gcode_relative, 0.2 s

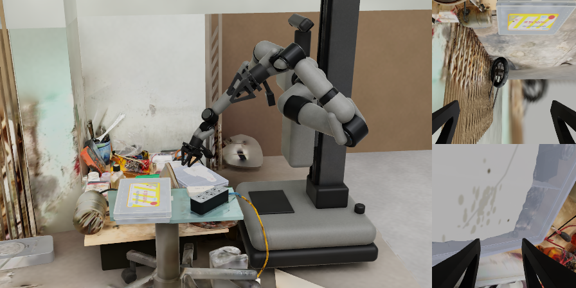R 400 -362 61, 44 20 -87, 64 61 46, 41. L 275 242 538, 78 -2 -63, 2 100 -1, 89. Camera 489 1797 946, -10 -93 -34, -99 10 0

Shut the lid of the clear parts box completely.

T1 G91 G1 X-3.5 Y2.5 Z-2.0 A0.1 B0.2 C0.1 S41.9
